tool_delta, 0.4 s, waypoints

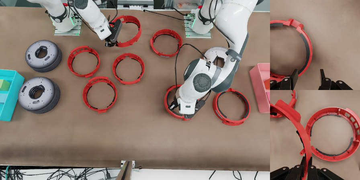R -113 867 606, 33 94 5, -33 16 -93, 9. L 224 894 221, -7 100 0, -74 -5 -67, 49. Camera 1056, 0 95 33, 100 0 0

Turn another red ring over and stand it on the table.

R442486541495462452491 L517498529506505499499
